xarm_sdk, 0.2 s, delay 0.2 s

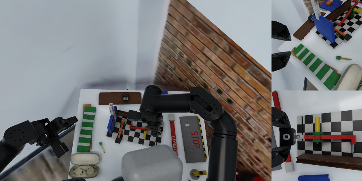R 342 -95 114, -5 -23 -97, 98 -21 0, 40. L 350 349 226, 40 -31 -86, -45 75 -48, 25. Camera 75 47 1248, 41 -1 -91, 1 -100 2
right.set_servo_cartesian([342.2, -95.3, 113.9, 180.0, 13.4, 77.8])
right.set_gripper_position(367)
left.set_servo_cartesian([350.0, 349.4, 225.6, -151.0, 9.5, -143.7])
left.set_gripper_position(230)

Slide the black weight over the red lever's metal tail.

right.set_servo_cartesian([345.3, -83.5, 108.5, 179.9, 13.4, 77.8])
right.set_gripper_position(0)
left.set_servo_cartesian([349.9, 349.4, 225.5, -151.0, 9.5, -143.7])
left.set_gripper_position(241)
